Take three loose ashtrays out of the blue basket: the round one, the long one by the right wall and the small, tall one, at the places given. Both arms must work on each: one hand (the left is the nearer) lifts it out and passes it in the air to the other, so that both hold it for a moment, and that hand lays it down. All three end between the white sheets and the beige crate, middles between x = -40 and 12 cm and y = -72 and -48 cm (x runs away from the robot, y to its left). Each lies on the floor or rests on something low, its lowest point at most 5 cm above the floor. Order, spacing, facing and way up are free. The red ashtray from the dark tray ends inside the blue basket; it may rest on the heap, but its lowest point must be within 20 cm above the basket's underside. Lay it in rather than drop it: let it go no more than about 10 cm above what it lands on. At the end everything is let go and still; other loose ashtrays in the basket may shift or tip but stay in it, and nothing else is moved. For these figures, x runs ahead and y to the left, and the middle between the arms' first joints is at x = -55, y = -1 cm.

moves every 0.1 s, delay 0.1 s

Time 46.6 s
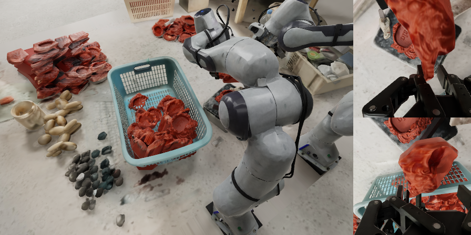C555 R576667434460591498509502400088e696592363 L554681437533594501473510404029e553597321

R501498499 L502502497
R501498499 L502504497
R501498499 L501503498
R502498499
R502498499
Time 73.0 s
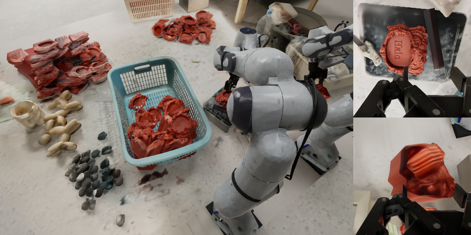C555 R710724451527584453407509463074e691593390 L575704433503600501436502423070e558596321

R511573493497495497490 L501530511500503504500
R510559492497496498490 L499527510502501504500
R509548491498496498490 L498524510502500503500
R508532493498497498490 L497521508503500504500
R507520495499498498490 L496520507503499504500
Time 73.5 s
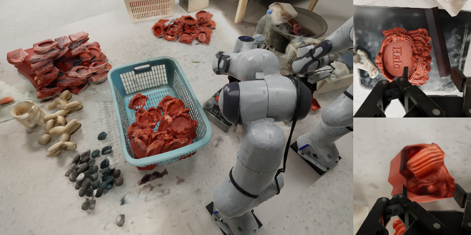C555 R712750451529582451409509460074e686600411 L576715434503600497433499426070e555600329

R506509496 L496513506503499504500
R505502496 L497506505503499504500
R504499495 L496501505503500504500
R504498494 L496498505504500504500
R504498493 L496498505504500504500
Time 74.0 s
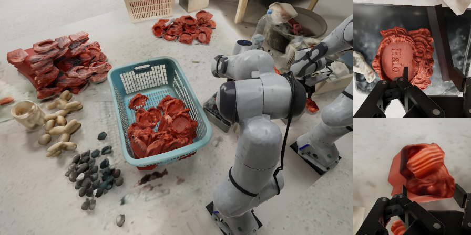C555 R712754451530582451409509460074e685603415 L576720434502600496433499426070e554602332

R504498493 L496498505503500504500
R504498493 L497498503502500503500
R503498494 L499498501
R502498496
R501498497
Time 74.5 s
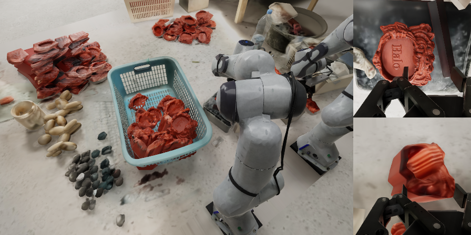C555 R713754450531581451409510459074e685603415 L575720436499600499433499426070e554602332

R500498497
R500498498
R500498499
R499498501
R499498502 L498499499
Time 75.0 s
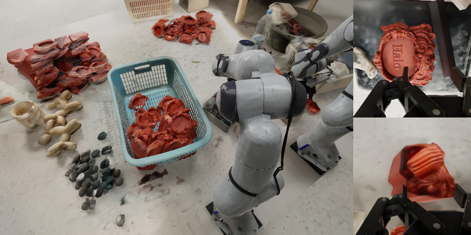C555 R714754449531581451410510458074e686603415 L576720436499600499433499426070e554602332

R499498502 L498499499
R500499501 L498499499
R500499501 L498499499
L499499499
hold
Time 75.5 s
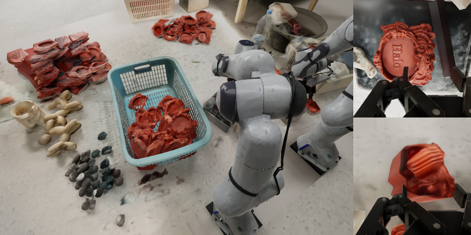C555 R713753450531582451410510459074e686602414 L575720436499600499433499426070e554602332

hold
hold
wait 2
R500500500500499500514 L500508499
R500500500500499500514 L500516500
R500500500500500500514 L501529501
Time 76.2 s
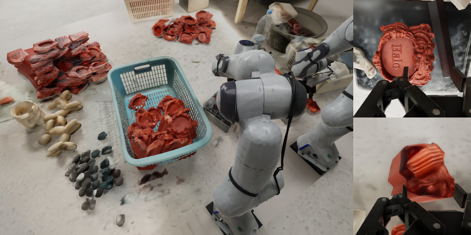C555 R714753450531582451410510459074e686602414 L575720435499600499433499426070e554601332

R499500500500500501511 L502540504
R498496502 L503544506501500499500
R496491505 L504544508
R493481509 L505534509
R491472512 L505523509
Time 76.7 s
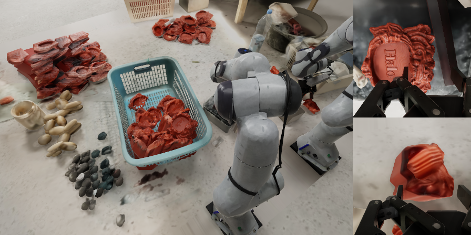C555 R714753450531582452410510458087e686602414 L574729434498600500433499426070e553603334

R488458513 L505514509
R486449513 L504509509
R484439510 L504508509
R484433508 L504508508
R483430506 L503507507500499499460
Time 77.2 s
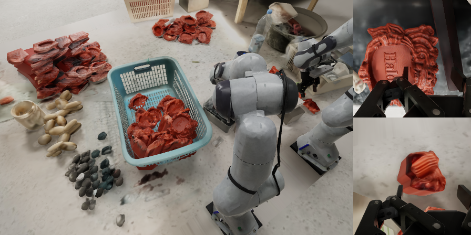C555 R712737454533581452410512459087e688597403 L575733434498600500433499426070e552605337

R483430506499499503500 L502505505500500499460
R484441505499499503500 L501503503500500499460
R485451505499499503500 L500500501500500500460
R487471504498499503500 L499499500500500500460
R489486504497499503500 L499500498500500500460
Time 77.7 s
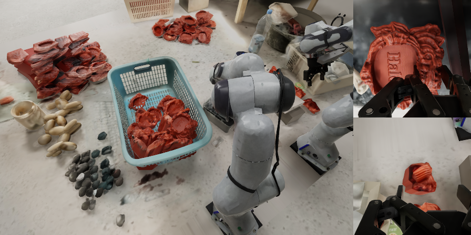C555 R709713455533582453410513459087e691592388 L576735436499600500433500426040e552606339

R490496504497499503500 L499500498500500500460
R490501504497499503500
R490501504497499503500
R490501504497499503500
R491501504497499503500
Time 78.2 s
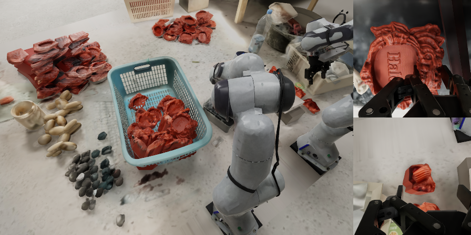C555 R709711455533582453410512459087e691592386 L576735436499600500433500426040e552606339

R493501504498500502500
R496502504
R498503503
R499502501
hold
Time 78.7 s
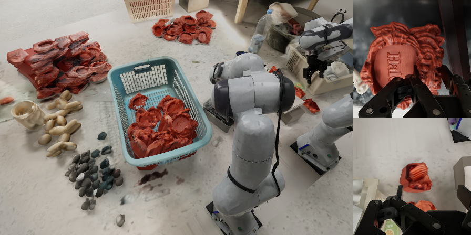C555 R707711456531582452410510458087e691592387 L576735436499600500433500426040e552606339

hold
hold
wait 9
L499493498
L499486498
L496469497
